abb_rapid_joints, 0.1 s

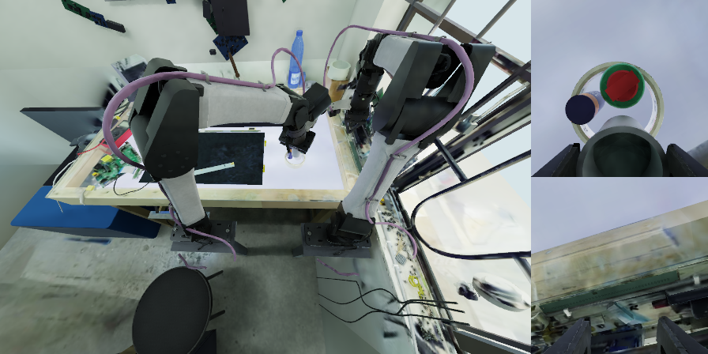R joints -10 118 105 -78 7 -82, 381 -310 130, -4 -11 -99, 95 -31 0, 33. L joints -52 107 81 -41 -9 -20, 296 -104 118, 37 -21 -90, -49 -87 0, 43. Camera -88 -11 546, 50 4 -87, 4 -100 -3
T_ROB_R: MoveAbsJ [-10.2,117.9,104.6,-77.9,6.9,-82.1], vmax, fine, tool0;
T_ROB_R: g_MoveTo 33.4;
T_ROB_L: MoveAbsJ [-51.5,106.7,81.1,-40.8,-9.3,-19.9], vmax, fine, tool0;
T_ROB_L: g_MoveTo 43.2;

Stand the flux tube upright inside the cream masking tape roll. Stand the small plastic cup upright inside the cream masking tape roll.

T_ROB_R: g_MoveTo 32.5;
T_ROB_L: MoveAbsJ [-51.6,108.0,78.1,-36.7,-9.4,-20.1], vmax, fine, tool0;
T_ROB_L: g_MoveTo 40.6;
